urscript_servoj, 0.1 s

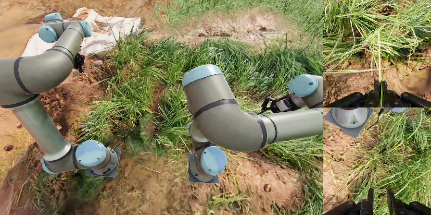R joints 15 -102 112 -81 -85 -13, 229 -537 415, 0 33 -94, 89 44 15, 24. L joints 102 -66 82 -87 -95 -49, 517 503 342, -32 -15 -94, -85 48 21, 5. Camera -152 -41 1142, 48 1 -88, 6 -100 1
servoj([0.2614, -1.7781, 1.9478, -1.4212, -1.4912, -0.2227]) # right
rq_move(185) # right
servoj([1.7849, -1.1536, 1.4380, -1.5210, -1.6592, -0.8516]) # left
rq_move(240) # left

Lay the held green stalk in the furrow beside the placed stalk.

servoj([0.1185, -1.7894, 2.0620, -1.5998, -1.5490, -0.1702]) # right
rq_move(219) # right
servoj([1.7905, -1.0981, 1.5690, -1.7683, -1.5832, -1.0733]) # left
rq_move(255) # left
